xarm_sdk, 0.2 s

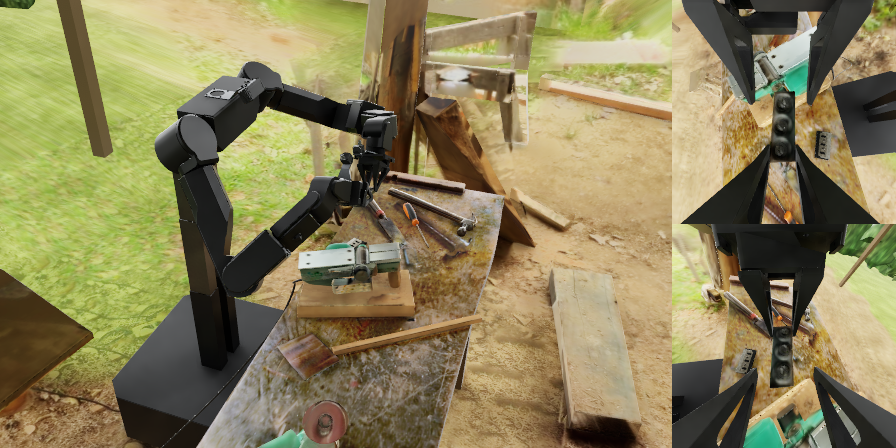R 407 2 258, 30 77 -55, 95 -19 26, 63. L 419 69 254, 10 -62 -78, -95 18 -26, 28. Camera 862 -1469 1219, -28 78 -56, 94 34 0
right.set_servo_cartesian([407.3, 1.6, 257.9, 155.3, -52.4, 98.7])
right.set_gripper_position(533)
left.set_servo_cartesian([418.7, 68.5, 253.7, -161.7, -34.7, -111.2])
left.set_gripper_position(234)

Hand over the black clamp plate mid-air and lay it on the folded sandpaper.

right.set_servo_cartesian([409.9, 9.5, 253.9, 155.6, -52.4, 98.7])
right.set_gripper_position(537)
left.set_servo_cartesian([418.7, 68.4, 253.6, -161.7, -34.7, -111.2])
left.set_gripper_position(0)
